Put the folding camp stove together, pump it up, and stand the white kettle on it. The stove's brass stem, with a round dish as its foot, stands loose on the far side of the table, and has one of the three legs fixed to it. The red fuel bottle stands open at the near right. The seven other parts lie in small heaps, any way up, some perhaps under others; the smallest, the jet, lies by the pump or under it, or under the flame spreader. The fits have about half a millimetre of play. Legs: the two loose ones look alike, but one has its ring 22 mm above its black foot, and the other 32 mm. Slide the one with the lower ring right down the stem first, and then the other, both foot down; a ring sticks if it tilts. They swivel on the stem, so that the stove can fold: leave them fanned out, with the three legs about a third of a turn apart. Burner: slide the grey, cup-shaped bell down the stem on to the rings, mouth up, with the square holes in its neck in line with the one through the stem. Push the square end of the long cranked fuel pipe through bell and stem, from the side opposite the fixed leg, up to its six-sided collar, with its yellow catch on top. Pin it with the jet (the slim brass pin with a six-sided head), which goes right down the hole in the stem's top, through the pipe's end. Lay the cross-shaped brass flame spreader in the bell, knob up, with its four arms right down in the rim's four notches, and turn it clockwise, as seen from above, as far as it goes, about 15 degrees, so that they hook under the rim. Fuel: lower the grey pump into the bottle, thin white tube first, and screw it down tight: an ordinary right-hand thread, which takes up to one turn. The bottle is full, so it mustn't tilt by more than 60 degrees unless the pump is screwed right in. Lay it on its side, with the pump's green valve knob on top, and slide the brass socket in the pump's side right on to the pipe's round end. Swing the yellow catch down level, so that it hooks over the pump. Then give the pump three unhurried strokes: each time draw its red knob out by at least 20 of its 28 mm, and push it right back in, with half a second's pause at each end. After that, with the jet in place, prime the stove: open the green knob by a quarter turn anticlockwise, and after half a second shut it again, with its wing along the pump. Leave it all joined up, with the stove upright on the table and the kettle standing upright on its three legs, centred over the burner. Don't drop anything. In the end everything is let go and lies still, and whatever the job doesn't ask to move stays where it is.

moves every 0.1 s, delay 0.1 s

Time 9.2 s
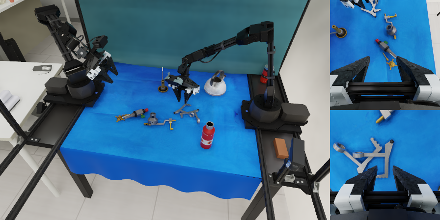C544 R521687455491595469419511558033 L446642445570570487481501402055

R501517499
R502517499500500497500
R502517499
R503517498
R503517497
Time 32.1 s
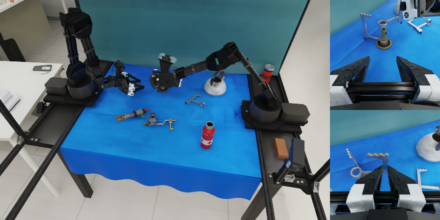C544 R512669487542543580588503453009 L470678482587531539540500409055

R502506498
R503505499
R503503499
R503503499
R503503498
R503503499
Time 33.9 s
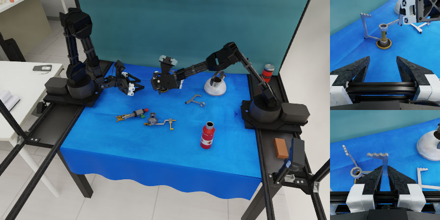C544 R513671487542543580588502453009 L470678482587531539540500409055

R500510499
R500512499
R500510500
R500510500
R500511500
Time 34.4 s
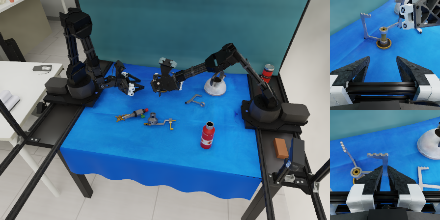C544 R513674486542543580588501453009 L470678482587531539540500409055

R500510500
R500511500
R500511499500500500491
R501512500
R500511500
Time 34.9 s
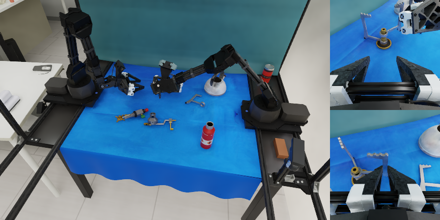C544 R513678486542543580588501453009 L470678482587531539540500409055

R501512500
R500511499
R501511500
R500511499500500500491
R501510500
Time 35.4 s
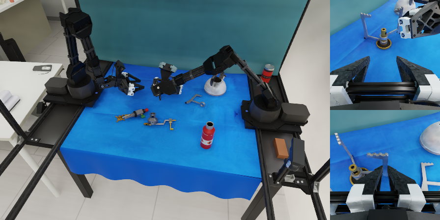C544 R513681486542544580588502453009 L470678482587531539540500409055

R501509500
R501507500
R501505501
R501504500
R501504500
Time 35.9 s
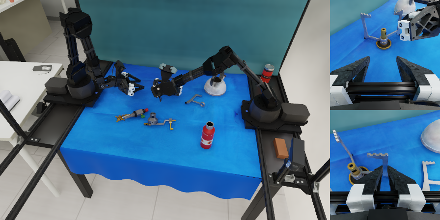C544 R513682486541544580588502453009 L470678482587531539540500409055

R501504500
R500504500
R500502500
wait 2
R500501500500500500514
R500501499500500500514
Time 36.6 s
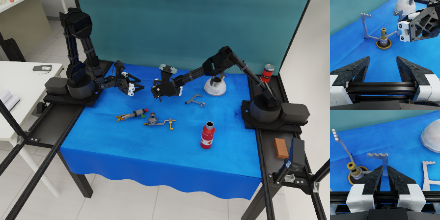C544 R513683486542543580588501453011 L470678482587531539540500409055

R500501499500500500511
hold
hold
R500498501
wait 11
R495496492 L499501505500506500500
R491493483 L499501510501512500500
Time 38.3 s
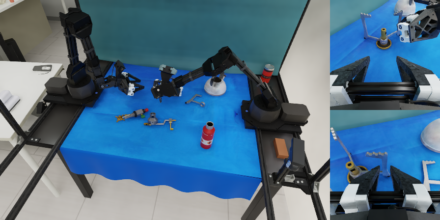C544 R513683486543543580588501453022 L470678482588530536538500407055

R492480482498499502500 L498501514500513500500
R496470482495498502500 L498501513500513500500
R498470488495499503500 L498501507500510500500
R504466494491501507500 L498501507500510500500
R510465496485501509500 L498501506500512500500
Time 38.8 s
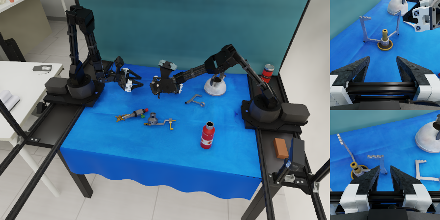C544 R513674481542549577588501452022 L469678487593530521521501402055

R513467498481502511500 L497501511499513500500
R515473501480503511500 L497501511499513501500
R515482502480503511500 L497501511500514501500
R514486500480503511500 L498500510501515500500
R513490499480503511500 L499499512501516499500
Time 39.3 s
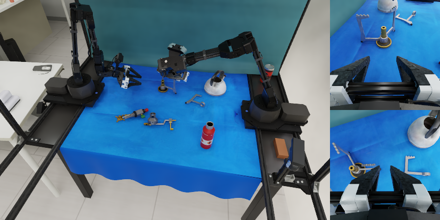C544 R519663481535574557585500448022 L467679493595532503503500400055

R512492498480502512500 L500498514501517499500
R511494498479502512500 L501500509501511500500
R511496498479502512500 L501500504501506500500
R512499499480503511506 L503500499501503499500
R511501499480503511506 L503499501
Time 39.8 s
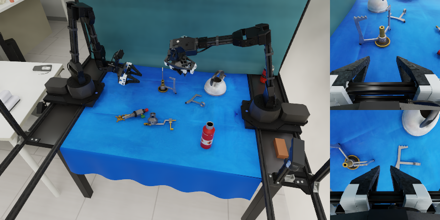C544 R525661480524593530583497444024 L466680496594531489488501401055

R510503498480503512495 L503499503
R510504498480503512493 L503499502
R510506497480503512495 L502499502
R510508498479503512500
R510511498479503512500
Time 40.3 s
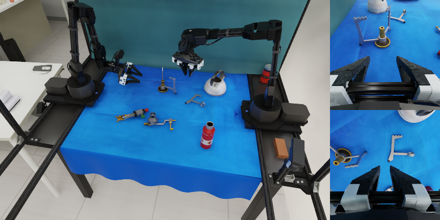C544 R532663479509600499581492442020 L467679496595531489488501401055

R510513498480503512500
R510518498480504512500
R510520498480504512500
R510529498481504511500
R509533499483504509500
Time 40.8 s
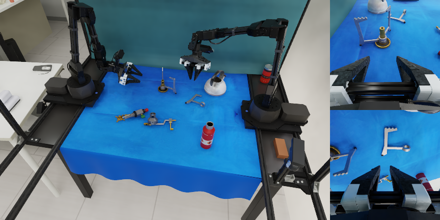C544 R538671479493595470581488442020 L467679496595530489488502401055

R506532499486504507500
R503531499490503504500
R502528499494502502500
R499525498496501502500
R499522499497501501500
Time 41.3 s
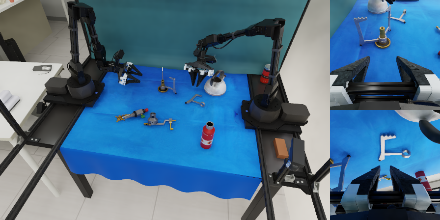C544 R541681478486590459580486442020 L467679496595530489488501401055

R499519499497501501500
R499516500
R500516500
R499515501
R499514500
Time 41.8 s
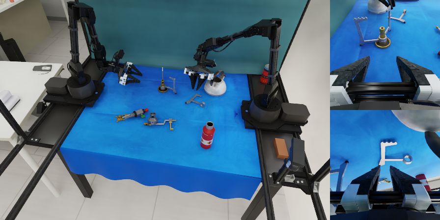C544 R541686478485589458581486442020 L467679496595530489488501401055

R499513500498502501500
R499511499497502500500
R498509500
R498507500
R498506500
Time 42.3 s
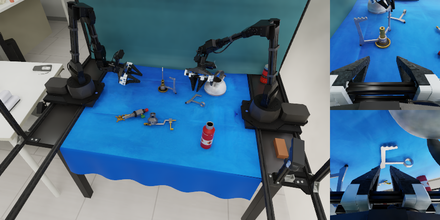C544 R541688478485589457580486442020 L467679496595530489488501401055

R498506500
R498506500
R498504501
R498501501
R498500502
